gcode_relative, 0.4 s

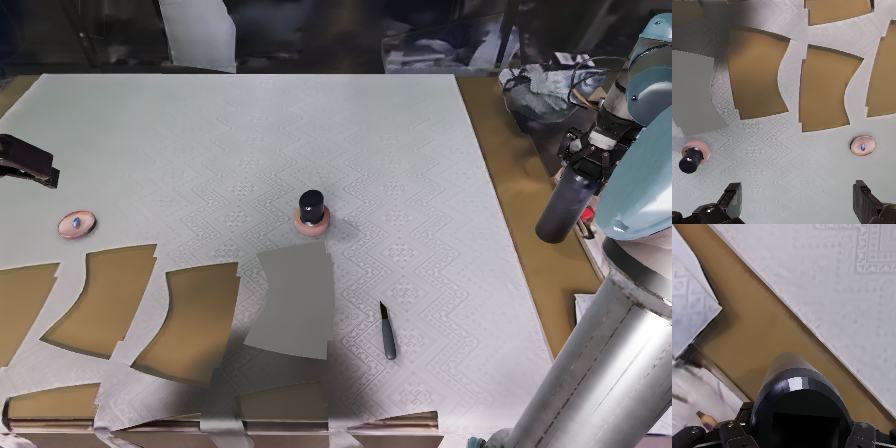R 623 -502 186, 0 0 -100, 71 71 0, 65. L 369 390 423, 48 -1 -88, 2 100 0, 88. Camera 3 -4 760, 66 1 -75, 1 -100 0

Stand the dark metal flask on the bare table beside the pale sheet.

T1 G91 G1 X0.2 Y-0.3 Z-6.5 A0.0 B0.0 C0.0 S24.8
